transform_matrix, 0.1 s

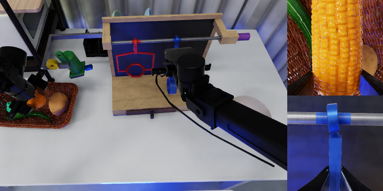R 443 -129 243, 96 7 -28, 8 -100 1, 11. L 356 330 124, 27 6 -96, 87 -44 22, 46. Camera -4 -4 699, 55 -4 -84, -3 -100 3
right matrix: 0.275 0.077 0.958 0.443 0.028 -0.997 0.072 -0.129 0.961 0.007 -0.276 0.243; gripper: 0.011
left matrix: 0.404 0.873 0.273 0.356 0.898 -0.435 0.061 0.330 0.172 0.221 -0.960 0.124; gripper: 0.046

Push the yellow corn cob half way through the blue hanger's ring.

right matrix: 0.311 0.076 0.947 0.439 0.027 -0.997 0.071 -0.129 0.950 0.003 -0.312 0.243; gripper: 0.000
left matrix: 0.534 0.773 0.342 0.341 0.795 -0.597 0.108 0.322 0.287 0.215 -0.934 0.132; gripper: 0.034
